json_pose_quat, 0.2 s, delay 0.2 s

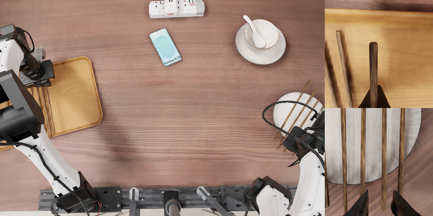R 155 -389 71, 19 -31 -93, -62 -78 13, 20. L 383 418 16, -2 -2 -100, 28 -96 1, 2. Camera 16 18 889, 30 1 -95, -1 -100 -1
{"right": {"position": [0.155, -0.389, 0.071], "rotation": [0.118, 0.931, -0.313, 0.144], "gripper": 0.020}, "left": {"position": [0.383, 0.418, 0.016], "rotation": [0.009, 0.990, 0.143, -0.013], "gripper": 0.002}}

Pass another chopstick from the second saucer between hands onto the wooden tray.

{"right": {"position": [0.147, -0.386, 0.061], "rotation": [0.118, 0.932, -0.316, 0.134], "gripper": 0.019}, "left": {"position": [0.381, 0.420, 0.013], "rotation": [0.008, 0.990, 0.138, -0.015], "gripper": 0.000}}
